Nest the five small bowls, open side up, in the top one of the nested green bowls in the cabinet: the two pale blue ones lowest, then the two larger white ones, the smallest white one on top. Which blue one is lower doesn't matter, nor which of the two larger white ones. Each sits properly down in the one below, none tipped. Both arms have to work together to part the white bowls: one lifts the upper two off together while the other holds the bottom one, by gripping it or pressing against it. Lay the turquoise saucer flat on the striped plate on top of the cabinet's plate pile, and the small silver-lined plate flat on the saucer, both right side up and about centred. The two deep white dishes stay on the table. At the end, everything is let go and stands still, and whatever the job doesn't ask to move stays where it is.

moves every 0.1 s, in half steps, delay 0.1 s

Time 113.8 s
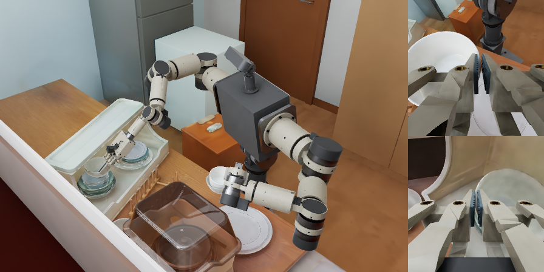C534 R396775588437570467449494586003e454700675 L535762563504570572596516478005e585720475 E492556

R480514507
R480516507
R484516509
R486516507
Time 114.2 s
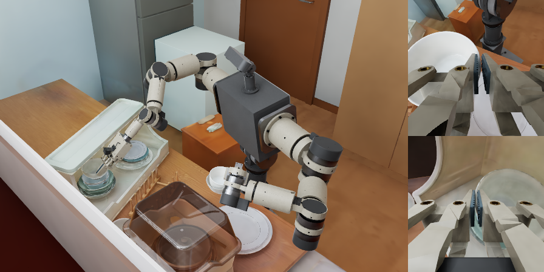C534 R392778589437570467449494586003e453702676 L535762563504570572596516478005e585720475 E492556

R490518504
R495520502
R497520501
R497520501
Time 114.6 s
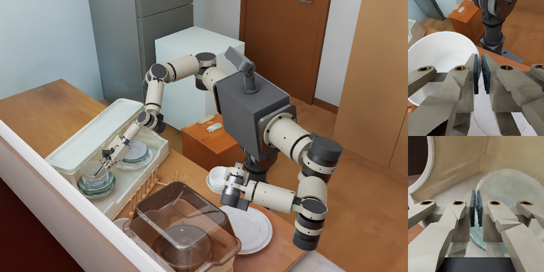C534 R391782590437570467449494586003e451704676 L535762563504570572596516478005e585720475 E492556

R500520500
R500514500
R500510500
R500506500499502502516
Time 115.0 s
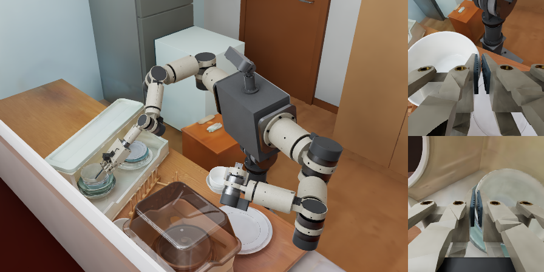C534 R391786590437571468449494586003e451706675 L535762563504570572596516478005e585720475 E492556

R500500500499502502516
R500500500500500500512
hold
hold
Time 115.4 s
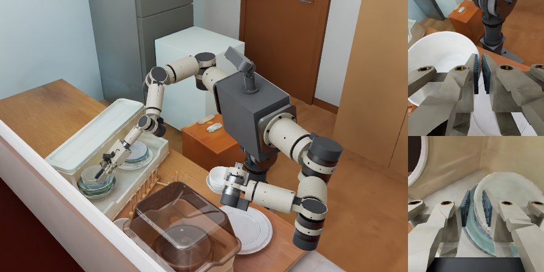C534 R391786590436570468450494586017e451707675 L535762563504570572596516478005e585720475 E492556

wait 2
R500490500
R501482498
R501470496
R504462495
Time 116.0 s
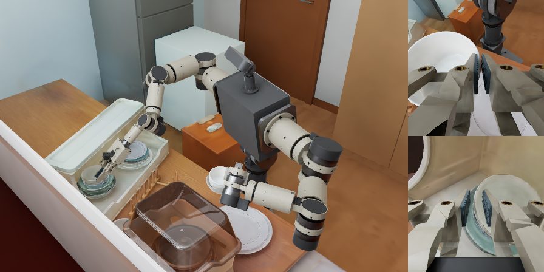C534 R391784590436570468450494586017e452705675 L535762563504570572596516478005e585720475 E492556

R507462494500500500540
R509462493500500500540
R509472493500500500539
R509482495500500500521
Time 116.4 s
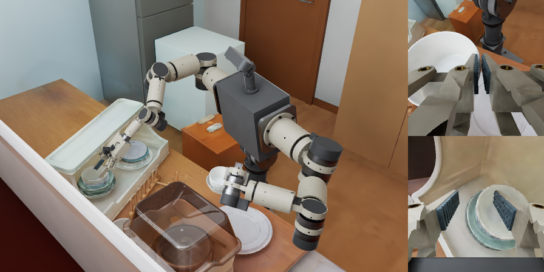C534 R392776589436570468450494586054e453702675 L535762563504570572596516478005e585720475 E492556

R505492498499498502509
hold
hold
hold
